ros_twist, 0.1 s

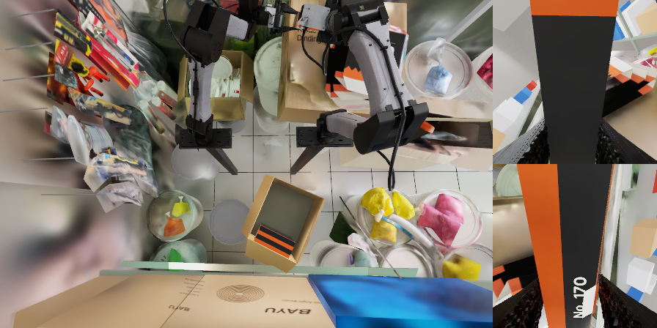R 284 -197 241, 65 -4 -76, 74 -18 64, 55. L 355 -122 178, -23 -97 -1, -74 18 -65, 39. Camera -259 4 850, 18 7 -98, 1 -100 -7

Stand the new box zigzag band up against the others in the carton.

right_twist: {linear: {x: 0.000, y: -0.002, z: 0.005}, angular: {x: 0.02, y: 0.02, z: -0.04}}
right_gripper: {position: 0.048}
left_twist: {linear: {x: 0.000, y: 0.000, z: 0.000}, angular: {x: 0.00, y: 0.00, z: 0.00}}
left_gripper: {position: 0.036}
